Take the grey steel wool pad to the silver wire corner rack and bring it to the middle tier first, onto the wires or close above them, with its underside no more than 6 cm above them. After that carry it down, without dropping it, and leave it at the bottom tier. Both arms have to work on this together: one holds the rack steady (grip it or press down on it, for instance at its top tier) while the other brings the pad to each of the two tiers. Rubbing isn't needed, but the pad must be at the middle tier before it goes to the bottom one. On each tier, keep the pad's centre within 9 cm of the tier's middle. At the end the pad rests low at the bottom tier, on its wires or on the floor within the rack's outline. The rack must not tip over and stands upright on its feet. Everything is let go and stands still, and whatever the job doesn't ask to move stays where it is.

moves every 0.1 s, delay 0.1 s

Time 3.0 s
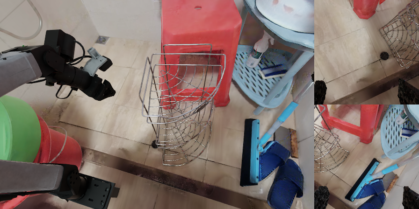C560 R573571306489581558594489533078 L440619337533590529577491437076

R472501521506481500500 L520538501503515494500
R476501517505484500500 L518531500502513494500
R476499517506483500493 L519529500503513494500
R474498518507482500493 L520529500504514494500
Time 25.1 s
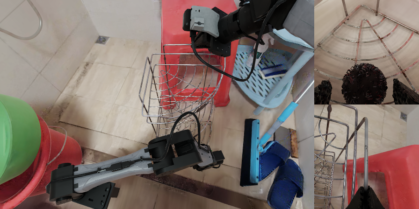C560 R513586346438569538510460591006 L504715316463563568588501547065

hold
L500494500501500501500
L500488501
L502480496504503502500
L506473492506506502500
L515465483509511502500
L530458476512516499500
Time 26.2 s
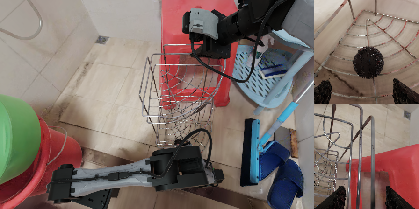C560 R512588345439570536510462592045 L503708303470555578595509530065

R501495505 L532467465506515492500
R501495505 L530468465505515491500
R508486501 L533469462504515490500
R513478497 L533470463503515490500
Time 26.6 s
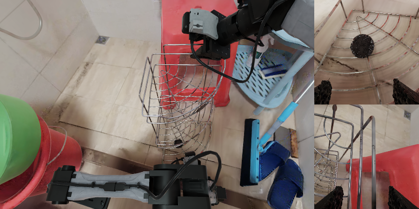C560 R512588345439571536510462592049 L506703292481553582598510517065

R515472494 L531471465503513490500
R513473495503499502500 L527475475503510491500
R514471493504499502500 L524479486503506491500
R512470491503498502500 L520481494503503492500
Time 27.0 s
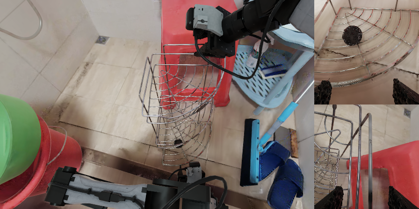C560 R515586345440571535510463592049 L510700283491553584599509505065

R511466489504498502500 L519482496503503492500
R510464490505498503500 L519482497503503492500
R509468490504498503500 L519482497503502492500
R507470490504497503500 L517483497502502492500
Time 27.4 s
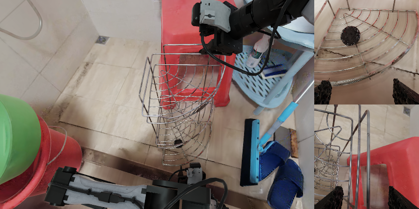C560 R519582343441572536511463592049 L511698283493553585600507504065

R507470491504497503500 L513488497501502494500
R506472491504497503500 L507495497501501496500
R506472491504497503500 L501501498
R505474492504497503500 L498503499
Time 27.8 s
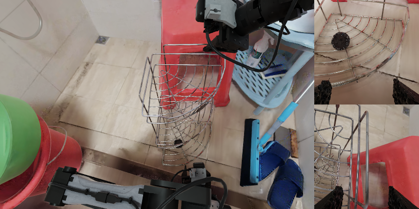C560 R520580342441572536511463592049 L515695282497552586600501503065

R503476493504497503500 L497503500
R502478494504497504500 L497503500
R501480494504498504500 L497504500
R501480495504498504500 L497503500
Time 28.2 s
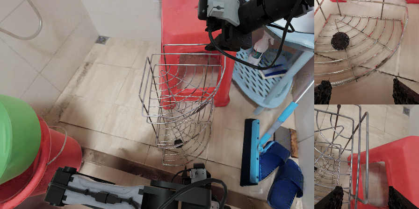C560 R521578342441572535510463592049 L515695282497551586600501503065

R501481495504498503500 L497503500
R501483496504498503500 L497503500
R501488497503498502500 L498503500
R500493498 L498503500
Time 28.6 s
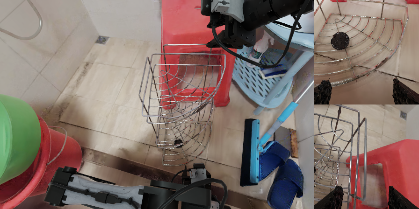C560 R521574341438570537510461592049 L515695282497551586600500503065

R500498500 L498503500
L498503500
L498503500
L498503500
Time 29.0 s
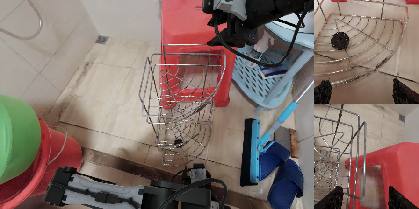C560 R521573340437569537509460591049 L515695282497551586600500503065

L498503500
L498502500
L498501500
hold
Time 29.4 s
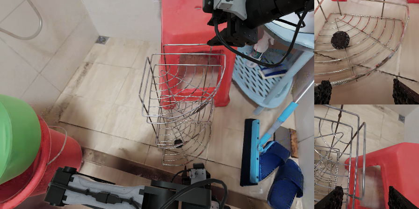C560 R521573340437569537509460591049 L515695282497551586600500503065

hold
hold
hold
hold
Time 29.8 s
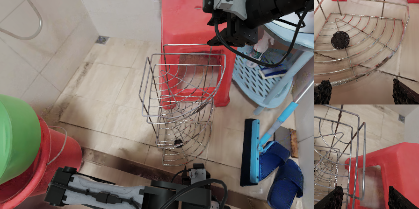C560 R521573340437569537509460591049 L515695282497551586600500503065

hold
hold
hold
hold
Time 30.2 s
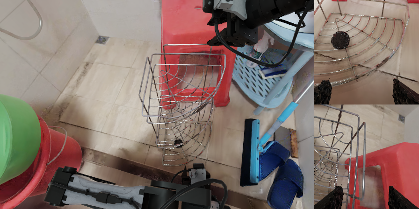C560 R521573340437569537509460591049 L515695282497551586600500503066

hold
hold
hold
hold
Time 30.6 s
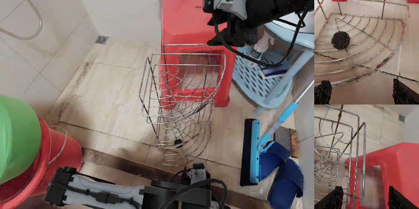C560 R521573340437569537509460591049 L515695282497551586600501503066

done
